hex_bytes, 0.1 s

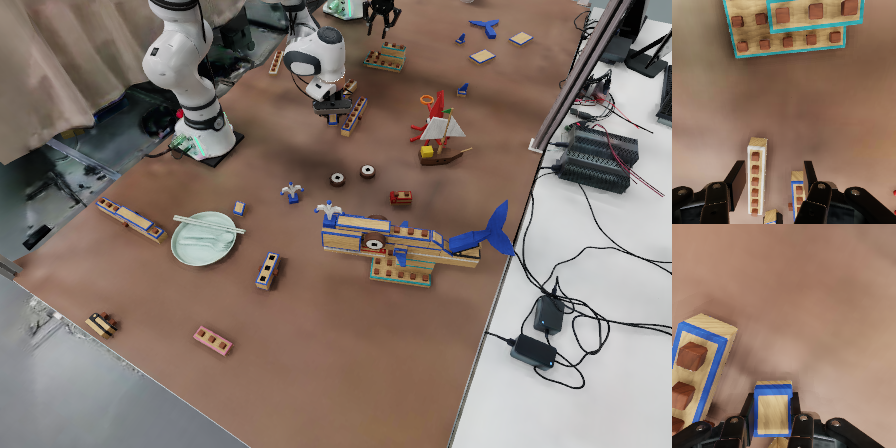R -21 881 1077, 0 98 19, -100 1 -5, 31. L 144 719 1357, -15 95 -26, 90 3 -42, 52. Camera 901, -1 82 57, 100 1 0

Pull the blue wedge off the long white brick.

8068037FC800800800FF88017FF804800800800672
